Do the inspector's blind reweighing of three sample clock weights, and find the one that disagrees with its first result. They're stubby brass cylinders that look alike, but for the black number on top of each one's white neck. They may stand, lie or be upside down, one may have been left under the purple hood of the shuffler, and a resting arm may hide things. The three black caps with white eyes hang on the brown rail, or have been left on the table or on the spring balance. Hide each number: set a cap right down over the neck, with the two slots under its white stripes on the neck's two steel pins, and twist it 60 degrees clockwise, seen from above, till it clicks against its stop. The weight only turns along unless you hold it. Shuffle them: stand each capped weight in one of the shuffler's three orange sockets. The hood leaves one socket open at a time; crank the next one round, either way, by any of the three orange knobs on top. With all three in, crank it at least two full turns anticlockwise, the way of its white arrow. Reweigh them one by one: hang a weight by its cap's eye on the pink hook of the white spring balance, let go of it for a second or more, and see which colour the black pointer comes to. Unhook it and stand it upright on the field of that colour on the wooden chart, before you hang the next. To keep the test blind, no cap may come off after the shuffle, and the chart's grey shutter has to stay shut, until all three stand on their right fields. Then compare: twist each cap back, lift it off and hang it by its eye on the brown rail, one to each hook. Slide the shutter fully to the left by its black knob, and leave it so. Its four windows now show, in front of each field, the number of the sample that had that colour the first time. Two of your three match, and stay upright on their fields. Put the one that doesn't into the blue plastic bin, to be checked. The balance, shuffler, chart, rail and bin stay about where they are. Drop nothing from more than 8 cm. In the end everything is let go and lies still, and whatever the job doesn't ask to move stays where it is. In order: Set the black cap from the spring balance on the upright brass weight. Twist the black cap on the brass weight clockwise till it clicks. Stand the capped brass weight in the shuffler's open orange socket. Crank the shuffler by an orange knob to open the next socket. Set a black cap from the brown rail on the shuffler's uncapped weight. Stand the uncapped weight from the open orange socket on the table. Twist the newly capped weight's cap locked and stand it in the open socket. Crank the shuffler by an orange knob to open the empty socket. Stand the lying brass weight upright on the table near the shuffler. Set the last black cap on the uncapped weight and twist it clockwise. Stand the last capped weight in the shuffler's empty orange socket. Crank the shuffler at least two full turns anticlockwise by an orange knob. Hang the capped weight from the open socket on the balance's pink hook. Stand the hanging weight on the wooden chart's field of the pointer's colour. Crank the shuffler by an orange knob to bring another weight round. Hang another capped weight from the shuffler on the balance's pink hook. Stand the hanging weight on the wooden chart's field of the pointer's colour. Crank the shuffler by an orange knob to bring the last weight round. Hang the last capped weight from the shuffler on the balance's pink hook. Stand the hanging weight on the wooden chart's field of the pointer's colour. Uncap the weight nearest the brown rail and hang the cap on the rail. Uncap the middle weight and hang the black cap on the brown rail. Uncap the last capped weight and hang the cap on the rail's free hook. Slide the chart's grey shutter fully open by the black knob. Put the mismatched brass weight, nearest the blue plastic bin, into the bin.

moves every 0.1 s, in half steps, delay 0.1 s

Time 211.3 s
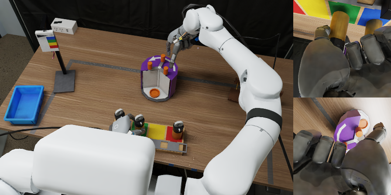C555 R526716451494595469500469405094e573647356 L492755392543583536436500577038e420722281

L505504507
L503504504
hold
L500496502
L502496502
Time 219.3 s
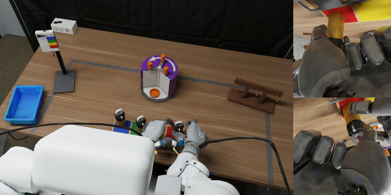C555 R533745384467574558414500450053e583707272 L528758386553580527474486595049e422724290

R494516513e483512493 L510516508
R494512513e480514487 L506512509
R492518503 L505510507
R492520503 L505510507
R497510505 L505506505
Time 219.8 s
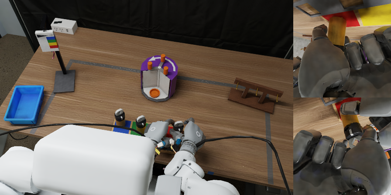C555 R531749386467574558414500450053e579710273 L531762387553580527474486595049e425724292

R501502504e497500492 L501502504
Re499500492 L499498504
R500504500
hold
hold
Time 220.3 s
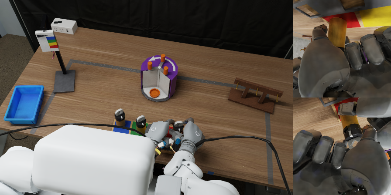C555 R531749387466574558414500450053e578711273 L531763387553580527474486595049e426724292

hold
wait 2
R500502502 L504502501497500492500
R500506502500498502500 L507506503491502483500
R500504502 L501506504494500491500
R504504499 L492504503
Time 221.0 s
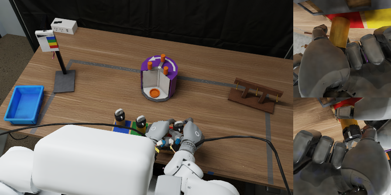C555 R531750387465574558414500449053e579711272 L533762388559577524474491596049e425724292

R502504498 L496504499
R501504496 L498504498
R501504496e495502493 L498504498
L498504498
hold
hold
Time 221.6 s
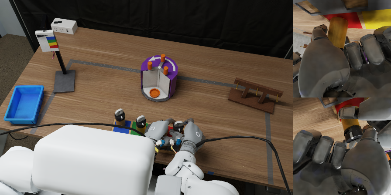C555 R531750387465574557414499449053e579710272 L532763388559577524473491596049e425724292

hold
hold
hold
hold
R498500500500500500460 L500500500500500500460
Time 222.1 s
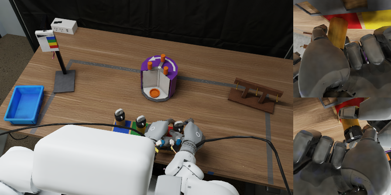C555 R531750387465574557414499449053e579710271 L532763388559577524473491596049e425724292

R498500500500500500460 L500500500500500500460
R500500500500500500464 L498500500500500500465
R500500500500500500464 L500500500500500500465
R500500500500500500464 L500500500500500500465
hold
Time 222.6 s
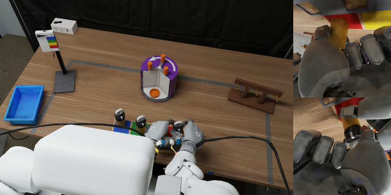C555 R531750387465574558414500449040e580709271 L532763388559577524473491596038e425724291

hold
R500500500500484500490
R500500500500468500490
R506500499500462498490
R506500499500462498490
R506500499500462500490
R506500499500462500490
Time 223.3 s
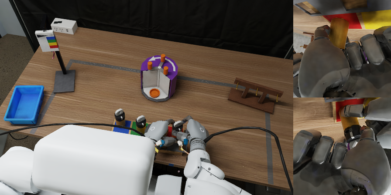C555 R531750387450574546432500427040e597691272 L532763388559577524473491596038e425724291

R506502499500460498490
R504502499500460498490
R504502497500462500490e513454502
R504502497500462500490e503480495
R504502497500462500490
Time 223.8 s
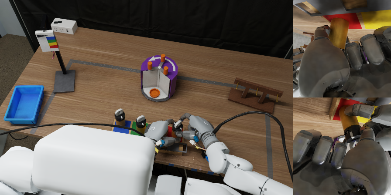C555 R532750388438574526462500408040e605672276 L532763388559577524473491596038e425724291

R504502497500462500490
R502502500500460500490
R500502500500460500490e485558505
R500502500498462500490e480570512
R500500500498462500490
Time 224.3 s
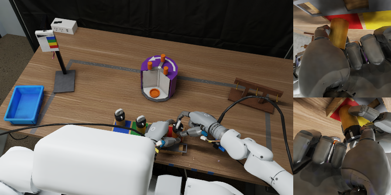C555 R532750388433574503496501400040e604676278 L532763388559577524473491596038e425724291

R498500498500476500490 L498500502
R498500498500492500490 L497500505
R497490496 L497500505
R495480497 L497500505
R495480497e496504489 L497500505
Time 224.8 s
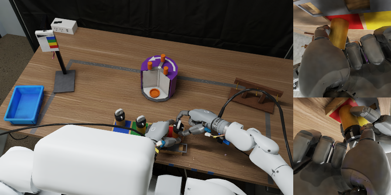C555 R533750388434575494509499400040e602682281 L533763387559577523474491596038e425724291

R493476497e494510487 L495502505
R491474497 L493506505
R489470498 L491506506
R489470498 L491508506
R495482497e494510489 L496500503
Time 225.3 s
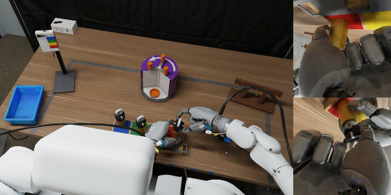C555 R532745387433574494509500400040e602682280 L532763388559577523473491596038e425724291

R498486498e492516487
R498488502
R500494502
hold
hold
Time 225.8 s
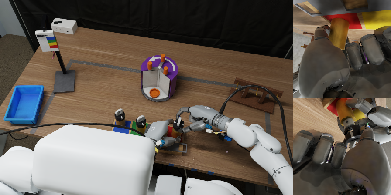C555 R532743387434574493510500400040e602683278 L532763388559577524473491596038e425724291

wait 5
R500484500 L500500500500500500515
R500470500 L500500500500500500515
R520480513500516500490 L485480495500500500512
R543500523500532500490e490506457 L471458487
R548514522498538500490e483520450 L467448483
R547510524500538500490 L466448480
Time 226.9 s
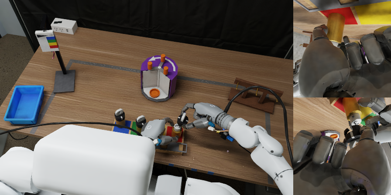C555 R537740391433574503495500400040e601682273 L527758387558578524473490596047e422724290

R547506526500536500490 L481466487
R547508524500536500490 L497488492
R547510524500538500490 L503498495
R543508525498538502490 L504500497
R541508525498536502490 L504498497
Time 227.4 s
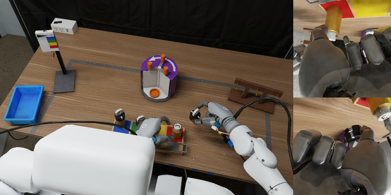C555 R551743398439575526461499408040e598686265 L524753385558578524473490596047e417723288

R541508525500536500490 L504498497
R541508527500536500490 L504500497
R539506528500536502490
R540506530500536502490
R538506530500536500490
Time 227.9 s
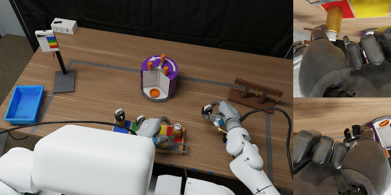C555 R564746405451575545432499427040e592695265 L524753385558578524473491596047e417723288

R538506530500536500490
R536506532500536502490
R536506534500536502490
R536506534500536502490
R540508534500536500490
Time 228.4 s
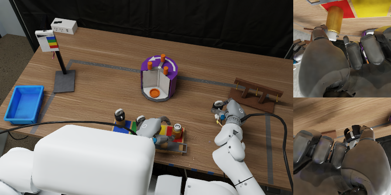C555 R576748412469575558411498455040e584706274 L524753385559577524473491596047e418723288

R540508534500536500490
R541508536500536500490
R541508536500536500490
R541508536500536502490
R538508534500534502490
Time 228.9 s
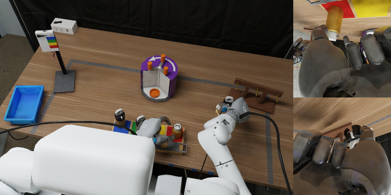C555 R589750419490575565401499487040e571716290 L524753385559577524473491596047e418723288

R525504524500522500490
R517504526500512500490
R517504526500508500490
R514502524
R514500520500504500490
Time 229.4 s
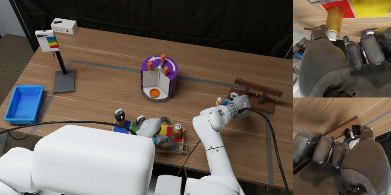C555 R594752425500575566400498502040e563718302 L524753385559577524473491596047e418723288

R513500516e481500522
R511500516500504500490e479502520
R507504515500504500490
R509502515500504500490
R509500515
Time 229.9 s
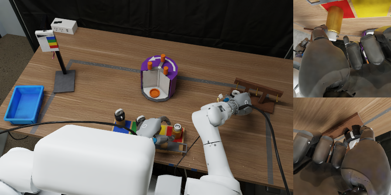C555 R597753429502576566400498506040e560718306 L524753385559577524473491596047e418723288

R506498509
R503498504
hold
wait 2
R499494504502498498490
R495490507504492497490
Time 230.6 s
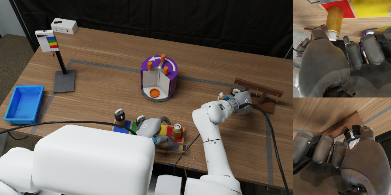C555 R598752430503575566400498506040e559718308 L524753385559577524473491596047e418723288

R501492518504494497490
R509500527
R506502521
R503506518
R503510518
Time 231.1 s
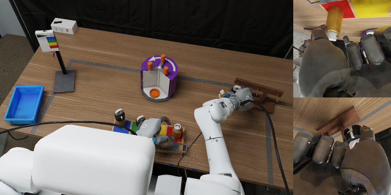C555 R599751435502574567400499504040e560717310 L524753385559577524473491596047e418723288

R504508513
R504504513e486500511
R504504513e484500513
R504504513
R506502509
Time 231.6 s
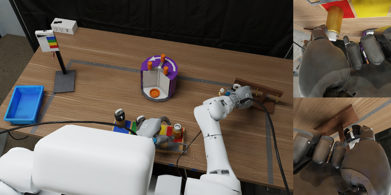C555 R600753438502574567400499503040e558717312 L524753385559577524473491596047e418723288

R503506506
R500512502
R500512500
R500508498
R500504498
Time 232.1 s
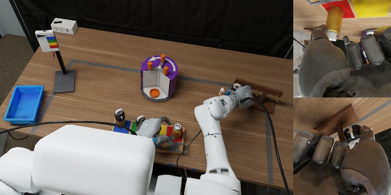C555 R601754439502574567400499504040e558716313 L524753385559577524473491596047e418723288

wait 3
R500502500500500500514 L494472513500498500506
R500502500500500500514 L488446526500494500506
R500502500500500500512 L488428535502492498500
R498466468 L474422537502486498500
R497432436 L455418542502478500500
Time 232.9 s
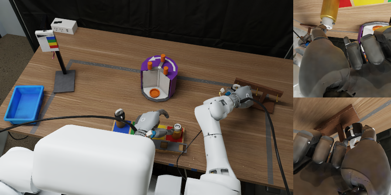C555 R600754438502574567400499504048e558717312 L521744390557578526469491595052e419723290

R474440442500492498500 L451440533502476498500
R444472459500484500500 L454466518500478498500
R428494462498480500500e505512444 L449484511498478500500
R452498472498486500500e497510460 L467488506498486498500e520496472
R478502488500494500500e499504482 L488496502e508498486
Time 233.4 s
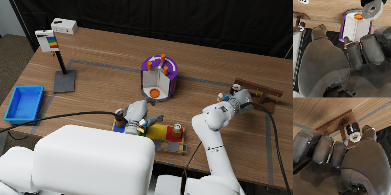C555 R592745426496575566400499495048e563718301 L509733396550578537451490587052e424724290

R470498481500490498500 L474504501498488500500
R473496484500492498500e506502479 L472502503500490500500e497500505
R459496477498488500500 L468506502500488500500
R469496483498490500500e503502481 L476502502502490502500e495502505
R459496477498488500500 L468502502500486500500
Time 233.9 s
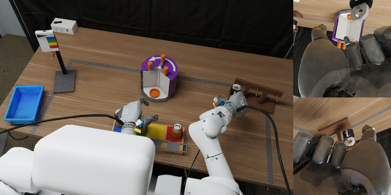C555 R585744422491575565401499488048e564719295 L503734396547578541444491582052e425723288

R464498480498490500500 L474504501500490500500
R478500490e500502486 L484502501500494500500e497500505
R496498499e495502495 L494500501e493504519
R471496485500492500500 L481514497500494500500
R473500484500492500500e505500481 L483512497502494500500e493500495
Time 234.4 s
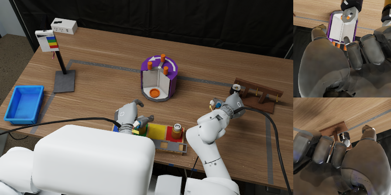C555 R579743418487576564402499482048e565719291 L499735396545578544438491578052e424723288

R484502493e502500489 L489510496e492502510
R471496483498492500500 L479518494500492502500
R473494484500492500500e505498485 L481512497500494502500e497498492
R484498493e500500490 L491512495e491502508
R471498485498490500500 L481520495500492500500
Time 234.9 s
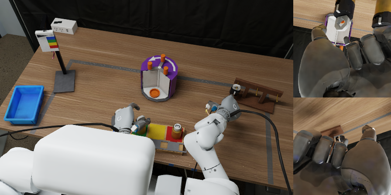C555 R574743415483576563403498476048e566719287 L495739395542578545435491576052e423723286

R473494486500492500500e504498485 L483512497502492500500e496498490
R480498489500494500500 L485516495
R489502494e495502495 L492504501e491502508
R494500499e496502499 L496500503e490502514
R471496487500492500500 L488520492500496500500
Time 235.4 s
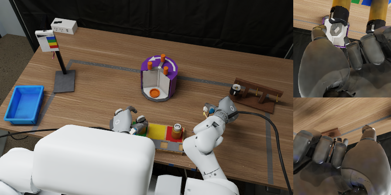C555 R570743413480576562404498472048e566719284 L493743394541578547432491573052e421723286

R473496486500492500500e502500487 L491518493e494496487
R484498493e499500494 L493516493e490500504
R469496485498492498500 L488524492
R471496487498492498500e502498489 L491518493e490496488
R483500493e496502490 L491516493e490500502
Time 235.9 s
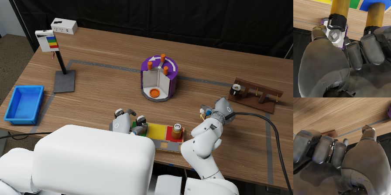C555 R564741410477577560406498467048e567719282 L492747392541578548431492572052e420722284

R469498483500490502500 L486524492500496502500
R466496482500490500500 L488524492
R455496475498488500500 L490520492
R440494472498482500500 L494504501
R429492468498478500500e493500471 L498500502
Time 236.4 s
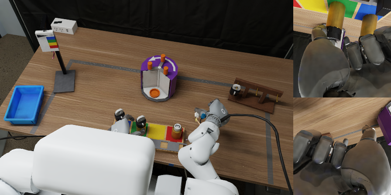C555 R556741406472577557409498459048e568718278 L490751390539579548430491571052e418721281

R451494476498486500500e481506475
R447500477496486503500
R437496474498482500500
R428490472498478500500e492500477
R448494479498484500500e480506477
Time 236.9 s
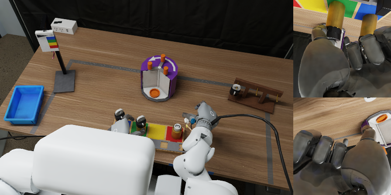C555 R542739399464578551416497446048e567718274 L490751390539579548430491571052e418721281

R446498479498484502500
R435494479498480500500
R427492476498478500500
R449492485498484500500e475508486
R449490487498484500500e467510485
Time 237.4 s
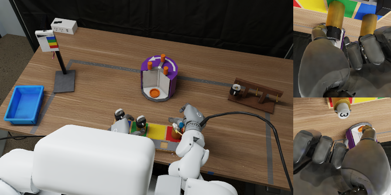C555 R527737394456579543426496433048e566718271 L490751390539579548430491571052e418721281

R440496482496482501500
R432494481498480500500
R447490489500484500500
R456492491500486500500e485506496
R460492491500486500500e481506495
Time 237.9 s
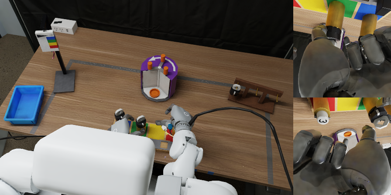C555 R514735391450579535436494423048e563719270 L490751390539579548430491571052e418721281

R464496490498490500500
R474496492498492500500
R473494495500492502500
R479496496500494500500
R481496495500494500500
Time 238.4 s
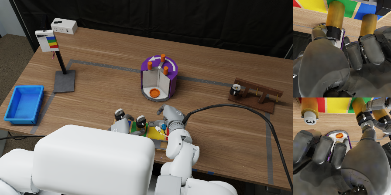C555 R507735389447579530442493419048e560720271 L490751390539579548430491571052e418721281

R483496497
R483496497500494500500
R483496497500494500500
R487494498e492502499
R494496499e491502497
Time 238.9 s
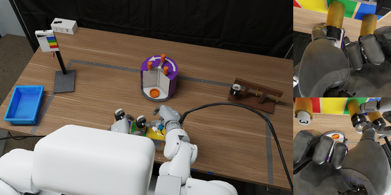C555 R503734388446579528446493416048e560720271 L490751390539579548430491571052e419721281

hold
hold
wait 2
R485526509 L505518505
R474548517 L508532509
R471556511 L505538507
